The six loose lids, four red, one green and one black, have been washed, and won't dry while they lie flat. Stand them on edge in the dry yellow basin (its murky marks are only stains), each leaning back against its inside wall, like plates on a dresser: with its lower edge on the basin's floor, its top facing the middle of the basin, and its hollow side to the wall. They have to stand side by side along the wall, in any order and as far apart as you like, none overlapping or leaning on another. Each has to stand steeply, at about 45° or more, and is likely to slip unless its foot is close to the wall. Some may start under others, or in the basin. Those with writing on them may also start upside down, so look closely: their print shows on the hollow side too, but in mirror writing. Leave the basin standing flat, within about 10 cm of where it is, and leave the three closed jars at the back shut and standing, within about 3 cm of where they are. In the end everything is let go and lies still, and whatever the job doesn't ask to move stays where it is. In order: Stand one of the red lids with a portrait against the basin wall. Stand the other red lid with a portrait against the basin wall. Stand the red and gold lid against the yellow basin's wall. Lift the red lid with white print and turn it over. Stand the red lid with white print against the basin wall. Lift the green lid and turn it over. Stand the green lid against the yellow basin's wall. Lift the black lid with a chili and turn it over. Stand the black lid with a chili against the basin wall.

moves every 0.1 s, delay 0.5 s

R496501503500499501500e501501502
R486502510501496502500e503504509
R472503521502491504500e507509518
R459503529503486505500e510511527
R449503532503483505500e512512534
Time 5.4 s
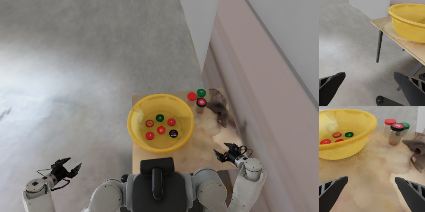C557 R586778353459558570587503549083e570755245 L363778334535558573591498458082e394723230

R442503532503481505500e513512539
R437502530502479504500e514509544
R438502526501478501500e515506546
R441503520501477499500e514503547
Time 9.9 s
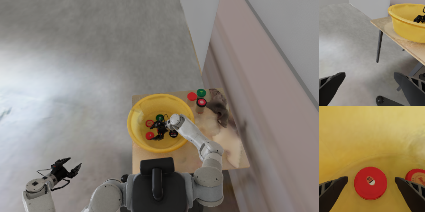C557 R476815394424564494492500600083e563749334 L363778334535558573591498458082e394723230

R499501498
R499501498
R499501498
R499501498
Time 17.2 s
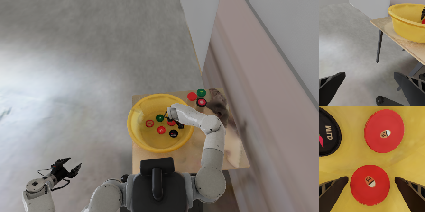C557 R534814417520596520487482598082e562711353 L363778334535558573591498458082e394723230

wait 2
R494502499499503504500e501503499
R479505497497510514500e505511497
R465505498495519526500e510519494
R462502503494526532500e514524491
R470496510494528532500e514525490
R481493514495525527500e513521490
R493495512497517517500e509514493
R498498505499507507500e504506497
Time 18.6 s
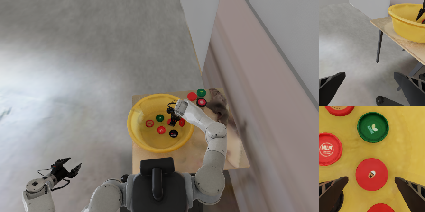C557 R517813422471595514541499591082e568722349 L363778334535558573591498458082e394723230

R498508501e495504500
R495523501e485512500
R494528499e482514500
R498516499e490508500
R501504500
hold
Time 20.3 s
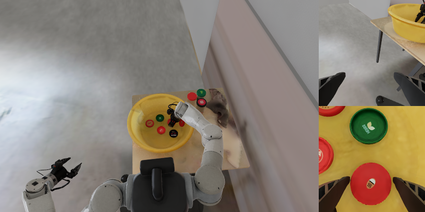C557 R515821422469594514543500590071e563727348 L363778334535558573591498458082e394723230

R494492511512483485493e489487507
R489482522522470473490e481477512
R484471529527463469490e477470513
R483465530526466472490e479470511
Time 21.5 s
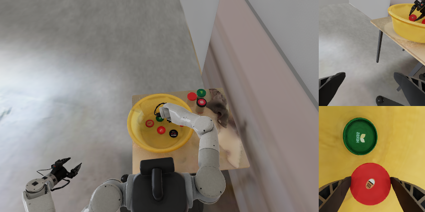C557 R509809435501589546476456586066e553714354 L363778334535558573591498458082e394723230

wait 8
R501502506503496497490e497501500
R501506518512486489490e488504500
R496509527519474482490e480507500
R486511525521467478490e476509499
R481508518518468480490e478509498
R483507507511478487490e486506498
R495504502504492495490e494503499
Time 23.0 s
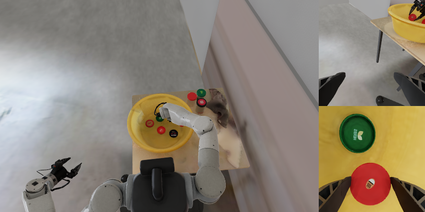C557 R510808440503584554465450579066e550715354 L363778334535558573591498458082e394723230

R500503499
R500502499
R500502499
R500502498
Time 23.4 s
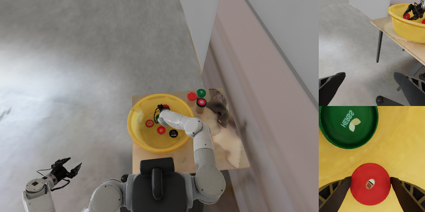C557 R503810449496567574424450542066e543717354 L363778334535558573591498458082e394723230

R500502498
R500502498
R501502499
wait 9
R500502500e499502500
R499507500e497506498
R499508500e496507498
R499505500e498504499
hold
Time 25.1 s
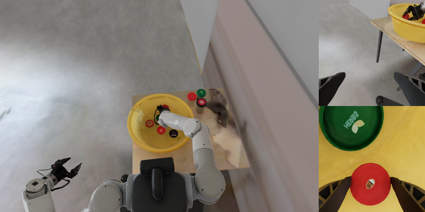C557 R503811449496567574423451541066e542718354 L363778334535558573591498458082e394723230

hold
R498499499
R498499499
hold
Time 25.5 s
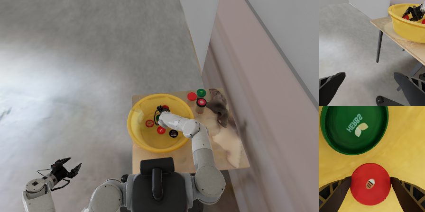C557 R503814449496567574423451541066e541720353 L363778334535558573591498458082e394723230

R499498502
R499498502
hold
hold
hold
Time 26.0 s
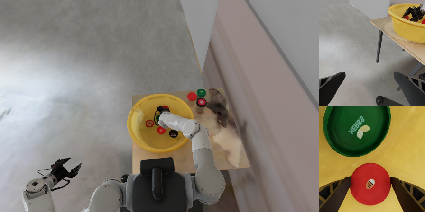C557 R503814448496568574423451541066e541720353 L363778334535558573591498458082e394723230

R500500500500499500518
R500501500499499500518
R501501500500500500511
hold
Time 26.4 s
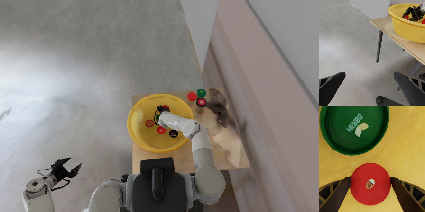C557 R503814449496567574423451541066e541720353 L363778334535558573591498458082e394723230

hold
hold
hold
R500500497497504503500e502498501
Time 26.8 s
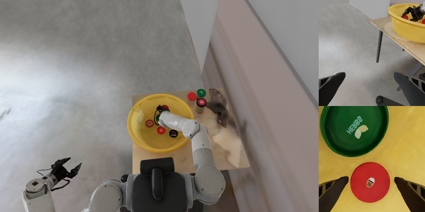C557 R503814449495568574423451540082e541720353 L363778334535558573591498458082e394723230

R500498492491513510500e505495502
R496493484484522518500e510491503
R485485477479526524500e513487504
R472478472477524526500e513487503
R468474474479518523500e512489502
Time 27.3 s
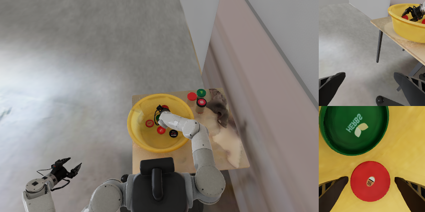C557 R503814448496569573425450543082e542719353 L363778334535558573591498458082e394723230

R475479484487510516500e508492501
R489489495496503507500e503496501
R498497499
hold
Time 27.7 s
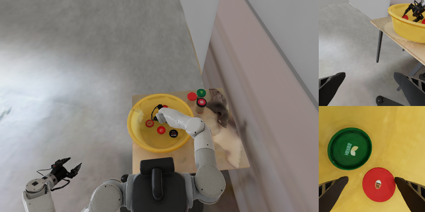C557 R497811438493585551463450578082e545716354 L363778334535558573591498458082e394723230

R500498501
R500498501
hold
hold
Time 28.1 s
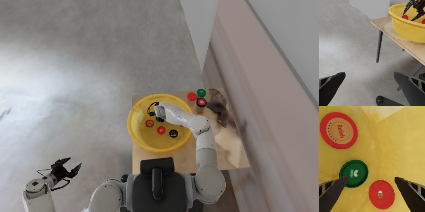C557 R491806434485589543477455586082e548714355 L363778334535558573591498458082e394723230

hold
R495505494496503505500e501505499
R480516478489510517500e507517496
R467524464481518529500e515532491
R465523460476524536500e520541486
R473515470476528536500e522540483
R485508483480526529500e519534483
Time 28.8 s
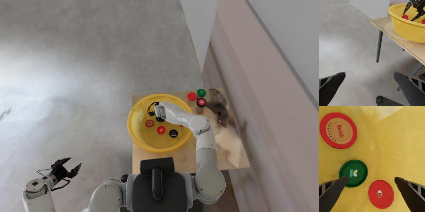C557 R490806433483589542480456587082e549716354 L363778334535558573591498458082e394723230

R494504492487517518500e512522488
R499502497495506508500e505509494
hold
hold
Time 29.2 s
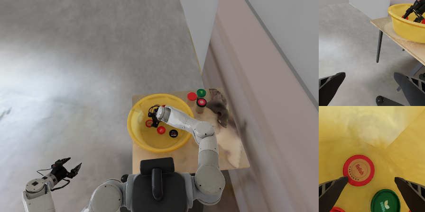C557 R476813420451583528527484595082e555727350 L363778334535558573591498458082e394723230

hold
hold
hold
hold
